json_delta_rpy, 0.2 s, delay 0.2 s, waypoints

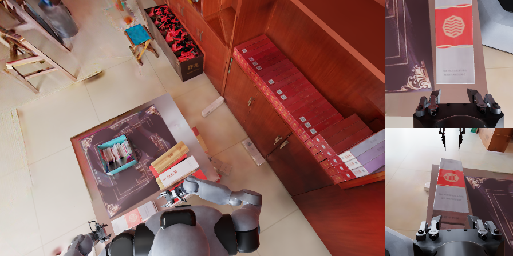R 195 189 132, -21 78 -59, 92 36 16, 53. L 73 502 138, 20 -8 -98, -92 -36 -16, 53. Camera 45 -45 1581, 41 -3 -91, -11 -99 -2

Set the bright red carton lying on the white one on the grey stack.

{"right": {"position": {"x": 52.7, "y": -99.9, "z": 18.3}, "rotation": {"roll": -3.2, "pitch": -0.2, "yaw": 0.5}, "grip": 0.58}, "left": {"position": {"x": 42.2, "y": -108.0, "z": 16.2}, "rotation": {"roll": -6.0, "pitch": 0.6, "yaw": 1.6}, "grip": 0.58}}
